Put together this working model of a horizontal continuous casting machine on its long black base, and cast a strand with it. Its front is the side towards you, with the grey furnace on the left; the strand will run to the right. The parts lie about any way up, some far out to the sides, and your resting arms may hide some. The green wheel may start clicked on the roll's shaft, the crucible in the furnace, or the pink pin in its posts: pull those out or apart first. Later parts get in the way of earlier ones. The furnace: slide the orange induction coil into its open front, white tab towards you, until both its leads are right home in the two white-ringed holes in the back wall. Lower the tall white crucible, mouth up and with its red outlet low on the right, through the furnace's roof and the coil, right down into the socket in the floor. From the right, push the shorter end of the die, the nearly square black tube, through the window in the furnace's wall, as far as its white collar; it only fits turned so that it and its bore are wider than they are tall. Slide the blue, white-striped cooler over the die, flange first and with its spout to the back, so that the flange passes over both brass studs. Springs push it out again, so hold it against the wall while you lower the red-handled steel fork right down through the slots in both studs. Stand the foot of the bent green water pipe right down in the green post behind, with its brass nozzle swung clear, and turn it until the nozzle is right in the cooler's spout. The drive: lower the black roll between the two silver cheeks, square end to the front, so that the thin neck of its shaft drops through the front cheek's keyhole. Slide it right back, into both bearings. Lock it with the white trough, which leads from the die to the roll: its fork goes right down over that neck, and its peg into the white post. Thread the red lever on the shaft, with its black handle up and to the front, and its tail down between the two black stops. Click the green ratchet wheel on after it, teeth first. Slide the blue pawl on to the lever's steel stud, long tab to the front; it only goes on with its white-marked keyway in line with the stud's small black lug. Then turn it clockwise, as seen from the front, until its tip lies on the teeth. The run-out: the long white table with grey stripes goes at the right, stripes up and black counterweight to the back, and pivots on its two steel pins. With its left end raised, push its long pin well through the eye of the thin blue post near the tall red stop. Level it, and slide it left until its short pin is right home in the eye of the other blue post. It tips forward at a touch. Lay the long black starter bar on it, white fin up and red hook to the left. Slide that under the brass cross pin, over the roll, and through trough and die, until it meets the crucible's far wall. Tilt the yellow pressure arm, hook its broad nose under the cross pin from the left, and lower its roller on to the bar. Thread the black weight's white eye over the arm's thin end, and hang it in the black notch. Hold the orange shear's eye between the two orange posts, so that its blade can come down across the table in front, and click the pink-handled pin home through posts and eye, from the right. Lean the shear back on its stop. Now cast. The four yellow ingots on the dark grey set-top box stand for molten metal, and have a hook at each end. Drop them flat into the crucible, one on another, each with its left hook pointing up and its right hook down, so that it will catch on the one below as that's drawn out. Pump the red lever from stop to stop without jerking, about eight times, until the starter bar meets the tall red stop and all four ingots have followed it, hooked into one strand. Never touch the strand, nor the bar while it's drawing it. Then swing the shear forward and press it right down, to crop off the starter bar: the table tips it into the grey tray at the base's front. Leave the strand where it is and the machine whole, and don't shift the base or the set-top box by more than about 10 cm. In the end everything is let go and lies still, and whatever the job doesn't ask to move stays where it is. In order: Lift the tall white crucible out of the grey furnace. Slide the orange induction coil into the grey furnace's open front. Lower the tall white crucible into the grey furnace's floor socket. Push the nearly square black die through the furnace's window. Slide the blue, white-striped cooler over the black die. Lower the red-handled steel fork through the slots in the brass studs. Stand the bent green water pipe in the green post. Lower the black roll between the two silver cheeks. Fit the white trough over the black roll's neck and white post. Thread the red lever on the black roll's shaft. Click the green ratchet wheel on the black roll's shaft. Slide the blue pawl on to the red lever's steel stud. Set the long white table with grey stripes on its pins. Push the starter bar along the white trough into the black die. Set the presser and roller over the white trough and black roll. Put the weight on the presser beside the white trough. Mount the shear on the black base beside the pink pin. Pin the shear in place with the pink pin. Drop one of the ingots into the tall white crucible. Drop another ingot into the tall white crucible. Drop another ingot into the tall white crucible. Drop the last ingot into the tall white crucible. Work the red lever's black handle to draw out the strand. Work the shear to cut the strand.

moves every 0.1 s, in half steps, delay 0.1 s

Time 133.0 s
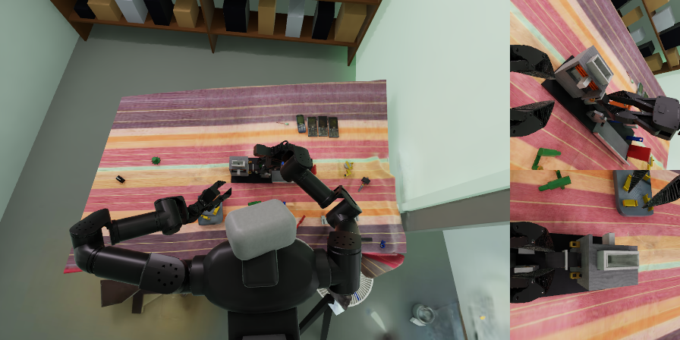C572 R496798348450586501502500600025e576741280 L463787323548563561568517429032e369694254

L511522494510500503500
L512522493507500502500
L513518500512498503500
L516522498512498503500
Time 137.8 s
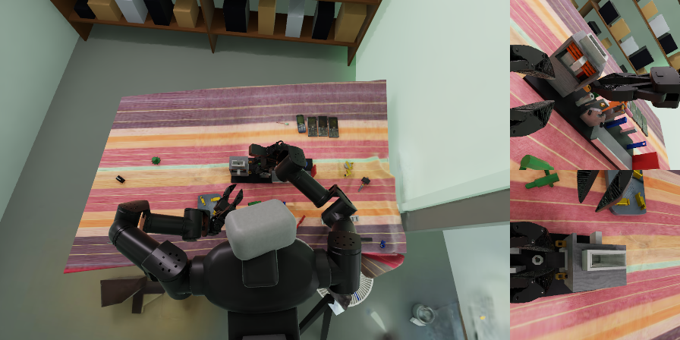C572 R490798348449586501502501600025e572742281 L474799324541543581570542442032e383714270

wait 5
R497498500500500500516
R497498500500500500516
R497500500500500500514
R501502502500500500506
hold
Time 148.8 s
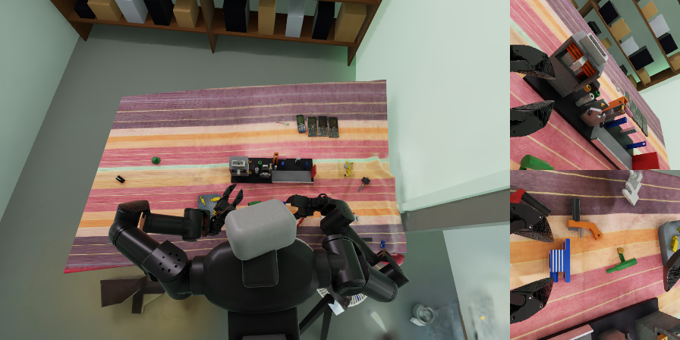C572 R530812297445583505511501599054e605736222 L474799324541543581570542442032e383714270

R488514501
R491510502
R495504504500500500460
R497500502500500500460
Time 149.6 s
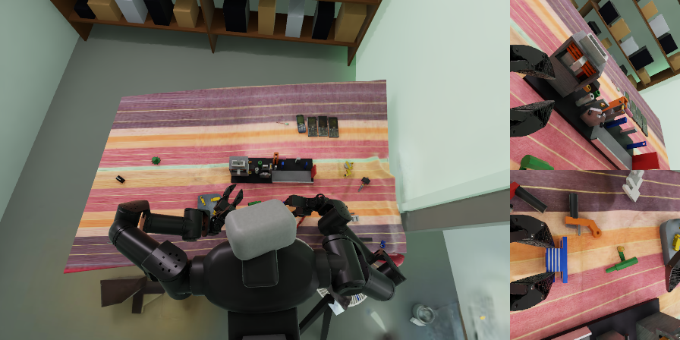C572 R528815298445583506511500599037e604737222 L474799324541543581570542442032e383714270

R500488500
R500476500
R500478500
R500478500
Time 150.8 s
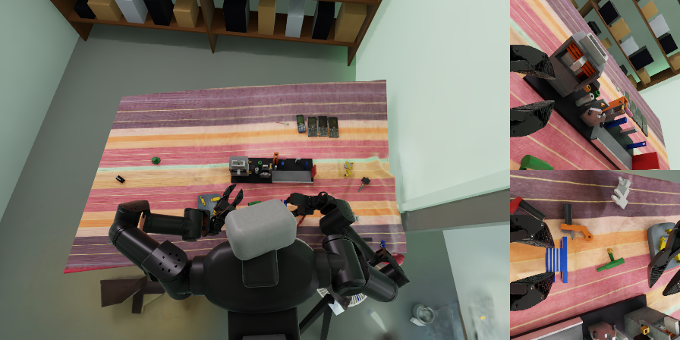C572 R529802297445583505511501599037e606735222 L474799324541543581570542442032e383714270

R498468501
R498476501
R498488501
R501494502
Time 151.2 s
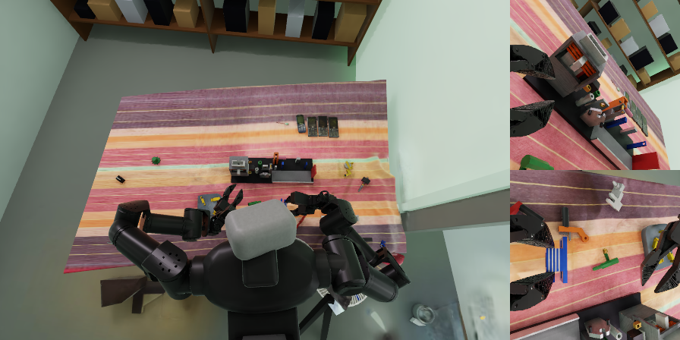C572 R528798297445583506511501599037e606735222 L474799324541543581570542442032e383714270

R501496502
hold
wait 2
R496488505
R492480513
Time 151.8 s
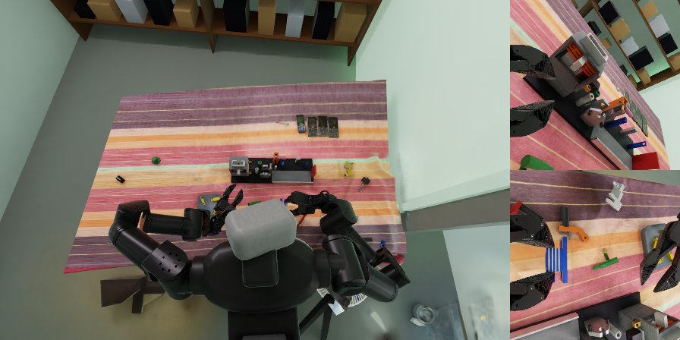C572 R529797298445583506511501599037e606735222 L474799324541543581570542442032e383714270

R489474518
R488474517
R488474517502498499490
R491474517
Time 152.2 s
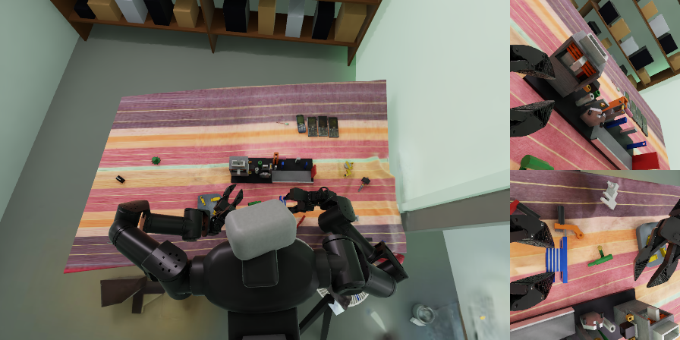C572 R527793300445584505511501599037e606737227 L474799324541543581570542442032e383714270

R491476517
R491478517
R489476518500498500490
R487476520
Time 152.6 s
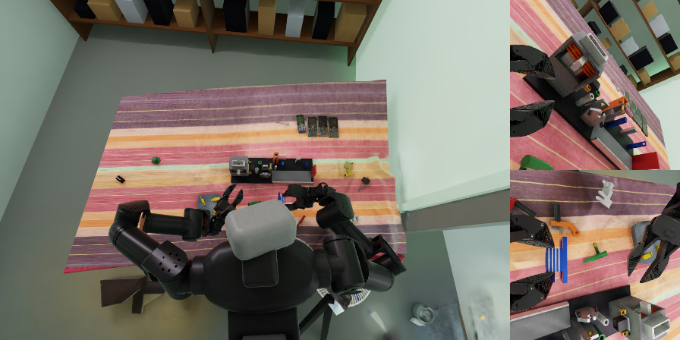C572 R525788303446584505511501599037e605738232 L474799324541543581570542442032e383714270

R489476521
R487476520502498499490
R487474520
R487474520
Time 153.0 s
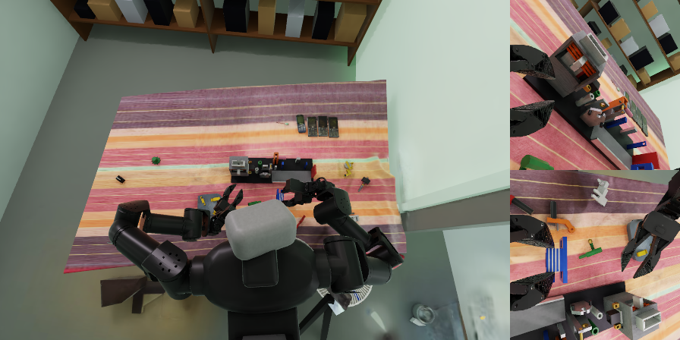C572 R523784307446584504510501599037e605739239 L474799324541543581570542442032e383714270

R489476521501498502490
R485484524
R485490527502498499490
R485492527
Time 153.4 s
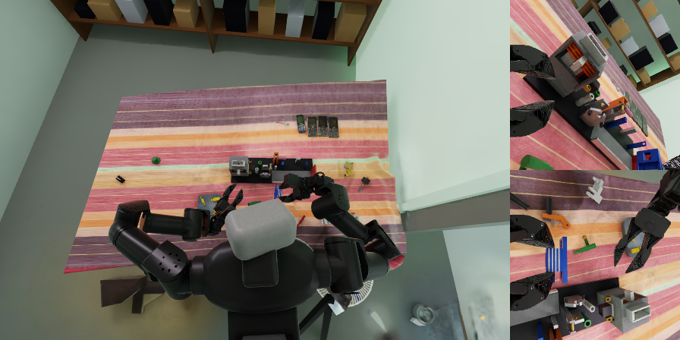C572 R521780311446584504509501600037e603740246 L474799324541543581570542442032e383714270

R483492528
R485494527
R485492527
R485492527500498500490
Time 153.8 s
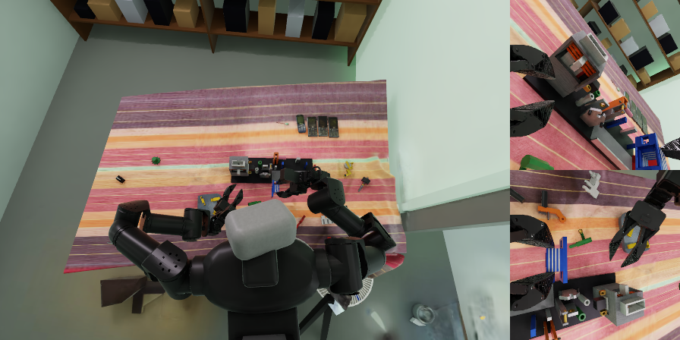C572 R518779316446584504508500600037e601740253 L474799324541543581570542442032e383714270

R485492527
R485496527
R485498527
R485500527499498498490
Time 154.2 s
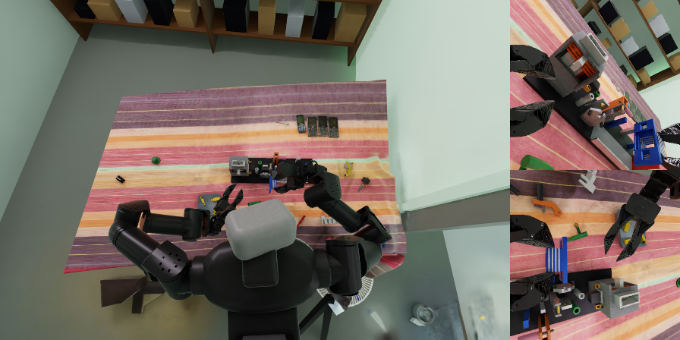C572 R515778321446584504507500600037e598741259 L474799324541543581570542442032e383714270

R485500527
R483500528
R483500528
R485498527
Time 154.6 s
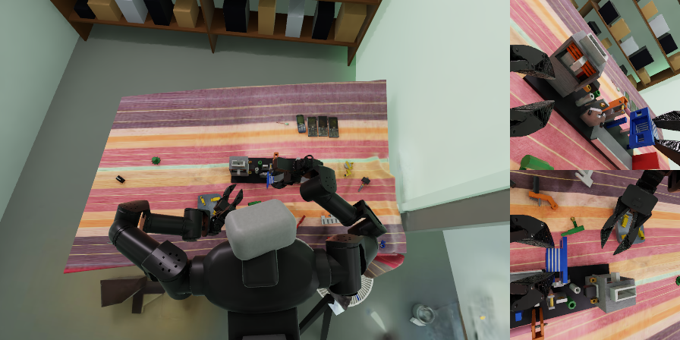C572 R512778326447585503507501600037e595740264 L474799324541543581570542442032e383714270

R485498527e491490532
R485502527502498499490e490490530
R487506530
R485510527
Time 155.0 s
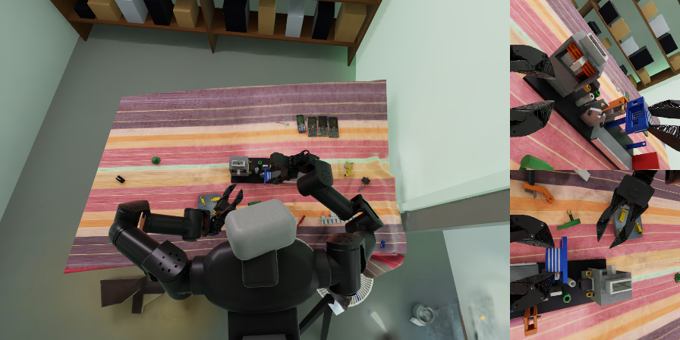C572 R509778331447585503506501600037e593739270 L474799324541543581570542442032e383714270

R485510527
R485510527500498500490
R485508527
R485508527500498497490
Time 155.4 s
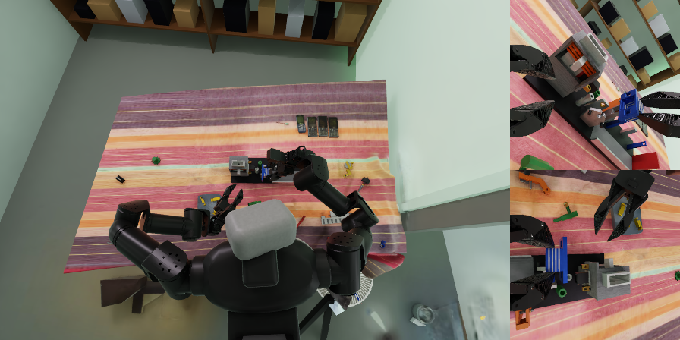C572 R507780336447585502505501600037e589740273 L474799324541543581570542442032e383714270

R485508527
R485512524
R489516521
R487520520
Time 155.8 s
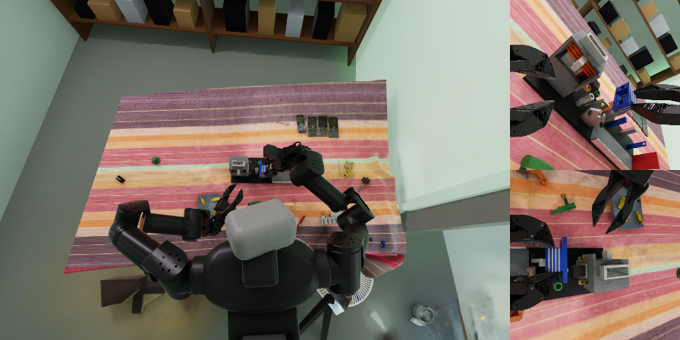C572 R504783341448585502504501600037e586739277 L474799324541543581570542442032e383714270

R487518520
R489518518
R491516517
R489514516500498500490
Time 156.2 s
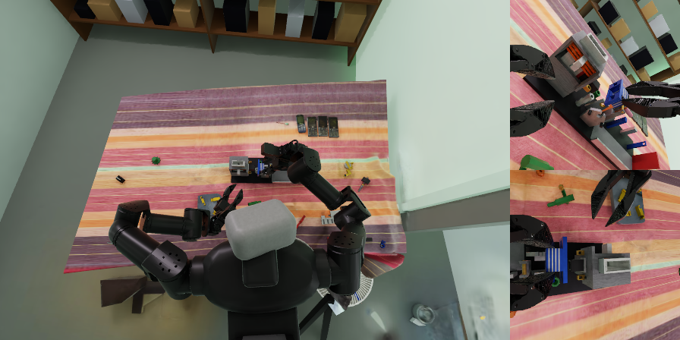C572 R502787344448585502504501600037e583740278 L474799324541543581570542442032e383714270

R491512514
R492510513
R493512508
R495512504
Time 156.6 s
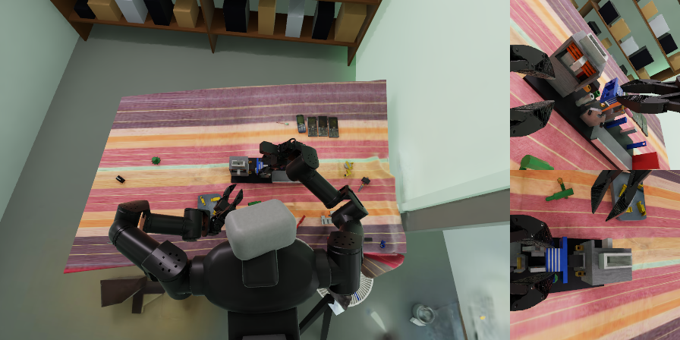C572 R501789347448585501504501600037e581740279 L474799324541543581570542442032e383714270

R497512502
R497514500
R496514498
R496512498
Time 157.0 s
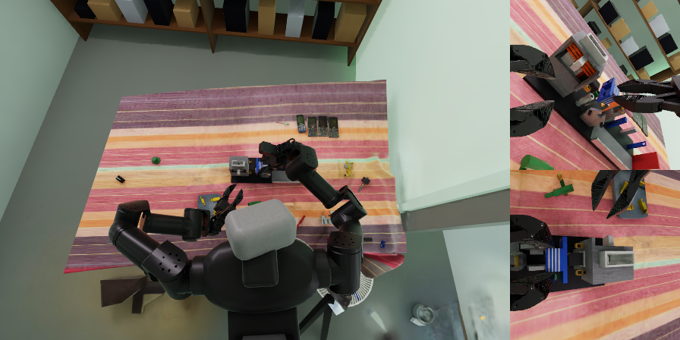C572 R500791348448585502504500600037e580740279 L474799324541543581570542442032e383714270

R497510500
R497512500
R497512500
R496512498
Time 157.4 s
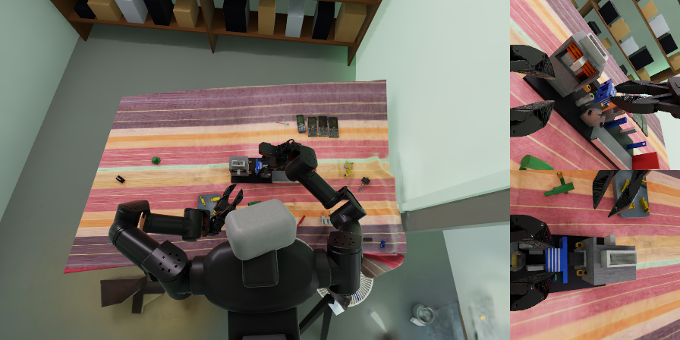C572 R500793348448585502504500600037e580741279 L474799324541543581570542442032e383714270

R496510498
R496512498
R497512500
R497512500
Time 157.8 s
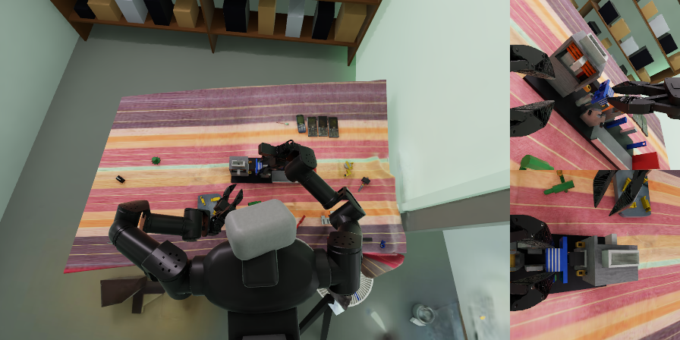C572 R499795348448585502504500600037e579741278 L474799324541543581570542442032e383714270

R497510500
R498506497
R498504497
hold
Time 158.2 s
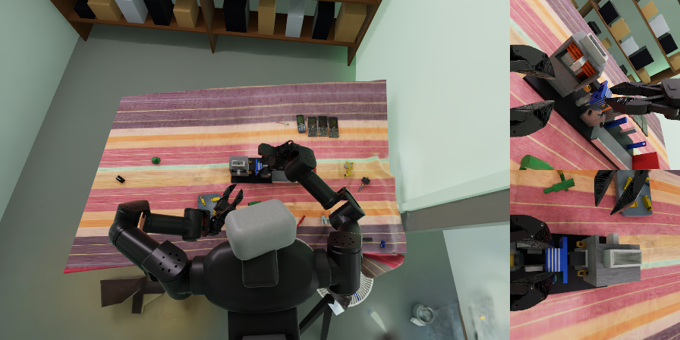C572 R499796348448585501504500600037e579741278 L474799324541543581570542442032e383714270

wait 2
R496502498
R496500498
R493500498
R492500499
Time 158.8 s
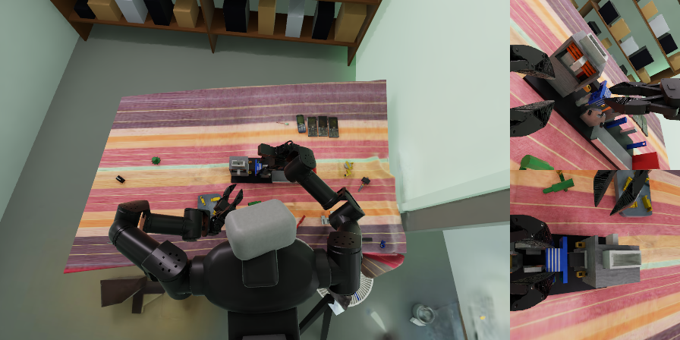C572 R499796348448585501503501600037e578742278 L474799324541543581570542442032e383714270

R490500500
R492498503
R492498503
R494498505
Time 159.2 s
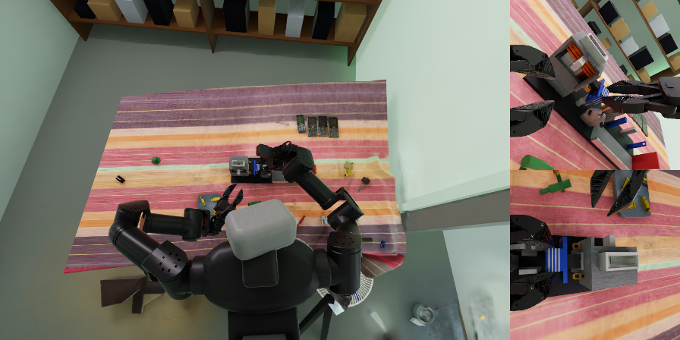C572 R497797347448585501503501600037e577742278 L474799324541543581570542442032e383714270

R492498503
R492498503
R491496502
R492496503
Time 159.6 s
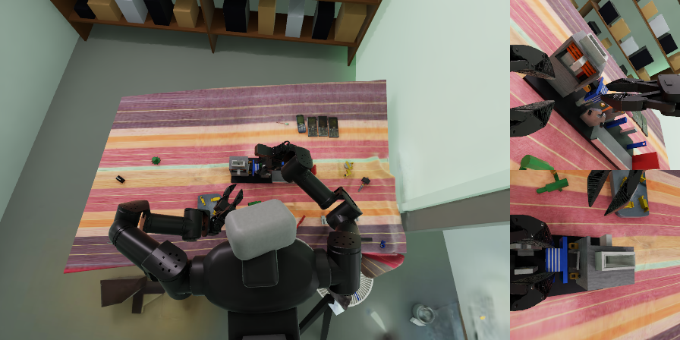C572 R495797347448585501503501600037e576742279 L474799324541543581570542442032e383714270

R495496504
R498498504
hold
hold
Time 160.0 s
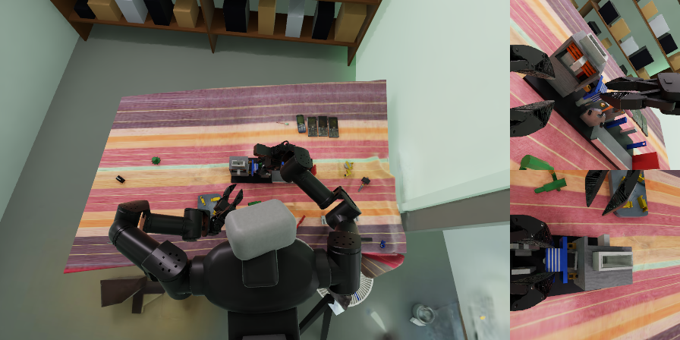C572 R494796347448585501503501600037e575742279 L474799324541543581570542442032e383714270

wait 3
R497500500
R493500500
R490500500
R491500502
R494500499
R493500500
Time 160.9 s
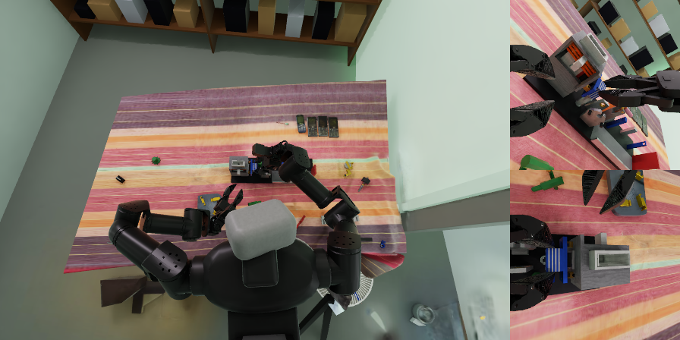C572 R493796348448585501504500600037e574742280 L474799324541543581570542442032e383714270

R490500500
R490500500
R492500499
R494500499
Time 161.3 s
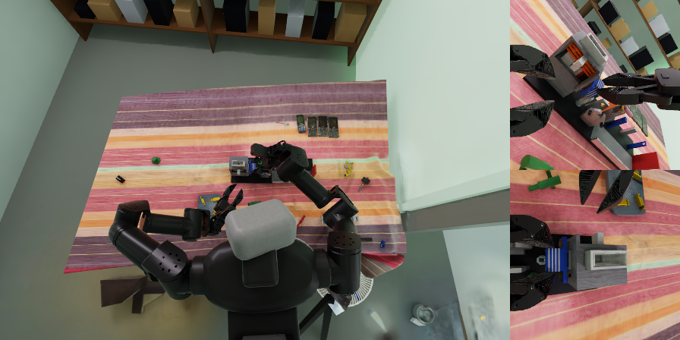C572 R491796348448585501503500600037e573742280 L474799324541543581570542442032e383714270

hold
hold
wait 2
R500500500500498500516
R500500500500498500516
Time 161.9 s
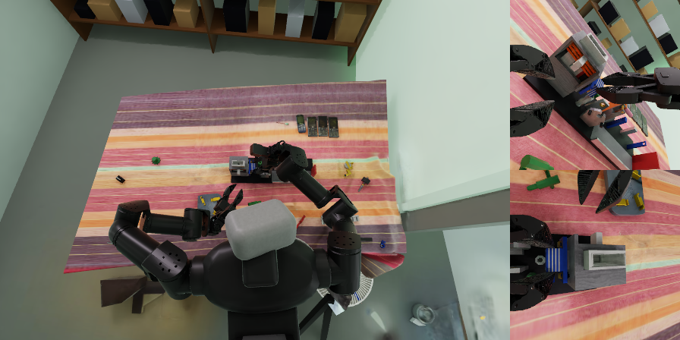C572 R491796348448585501503500600037e573742281 L474799324541543581570542442032e383714270

R500500500500498500514
R500502497500500500507
hold
hold
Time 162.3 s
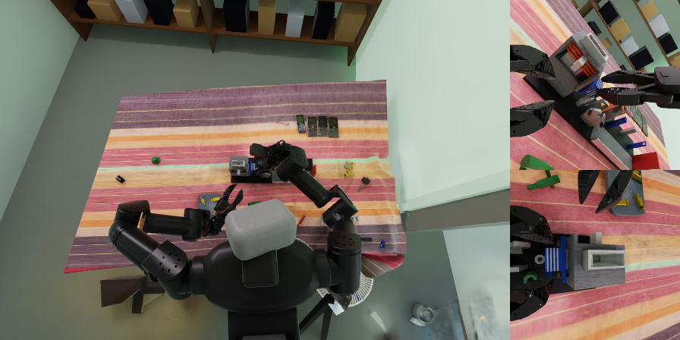C572 R491796348448585501503500600051e573742281 L474799324541543581570542442032e383714270

hold
hold
R504498499 L493490498499498498500
R506492501 L487480492498494497500
R508488501 L484476492498492497500
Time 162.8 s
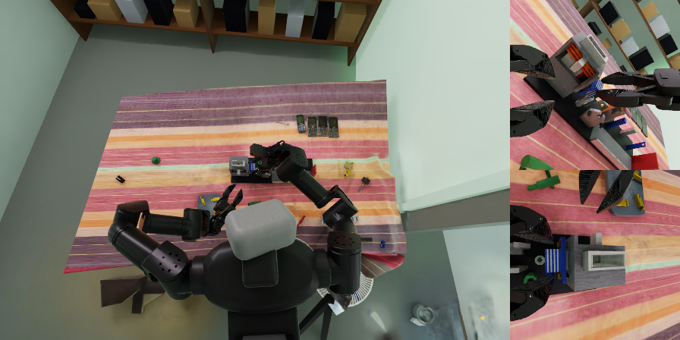C572 R491796348448585501503500600051e573742281 L473798323540543581571542443032e383713269

R508486501 L484476492499494496500
R508486504 L482476493499494496500
R507486502 L481476492498492497500
R507486502 L485476494498492497500
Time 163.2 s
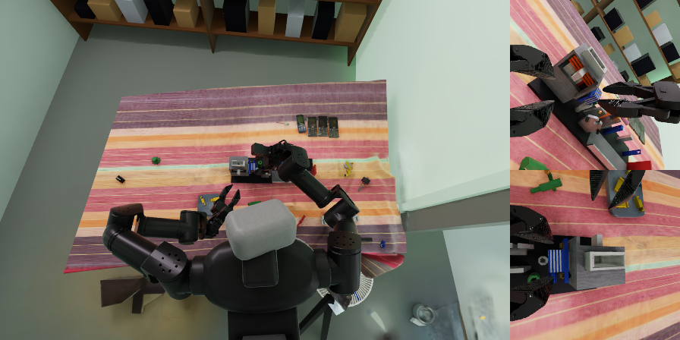C572 R492794347448585501503500600051e574741281 L470793322537542583575539446032e379711266

R508484501 L485476494496494495500
R510482503 L484476492496494495500
R512480503 L483476491499492496500
R512478503 L484474492499492496500
